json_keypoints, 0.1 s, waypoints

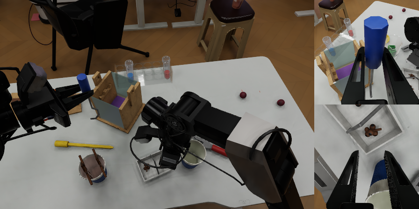R 277 -52 71, -5 16 -99, 91 -40 -11, 32. L 393 129 295, 48 -86 -19, -88 -48 0, 20. Camera 74 13 688, 54 -9 -84, -16 -99 0
{"right": {"points": [283.3, -70.4, 189.8, 253.4, -41.4, 74.3, 301.1, -62.1, 68.6]}, "left": {"points": [336.0, 231.7, 317.8, 375.7, 119.0, 294.7, 410.6, 138.3, 294.9]}}

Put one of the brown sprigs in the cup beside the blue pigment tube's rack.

{"right": {"points": [284.6, -63.3, 176.7, 252.7, -39.5, 60.6, 299.8, -59.1, 55.0]}, "left": {"points": [336.0, 231.1, 317.6, 384.3, 123.3, 294.0, 401.8, 133.0, 294.0]}}
